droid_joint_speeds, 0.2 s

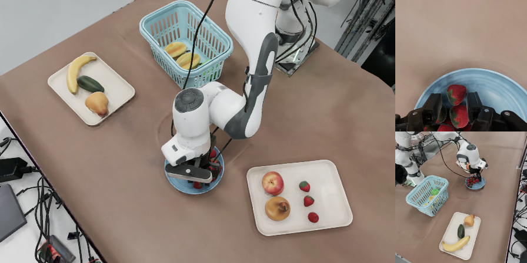R joints 10 33 5 -111 15 151 -33, 635 194 37, 11 22 -97, 59 -80 -11, 35. Camera 839 410 966, -31 -34 -89, -74 67 0

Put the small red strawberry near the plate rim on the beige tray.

[0.00, 0.00, 0.00, 0.00, 0.00, 0.00, 0.00, 0.44]
